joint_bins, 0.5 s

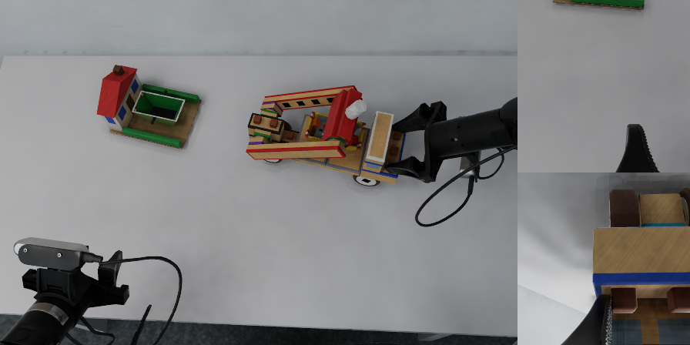R joints -8 109 -69 53 62 69, 384 -203 106, 19 68 -71, -96 27 0, 77. L joints -12 22 -20 4 43 -5, 172 275 172, 75 -11 -66, -16 -99 -2, 46. Camera 1 -6 849, 41 6 -91, 1 -100 -6

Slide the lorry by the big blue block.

127 130 128 128 128 126 255 128 128 128 128 128 128 119
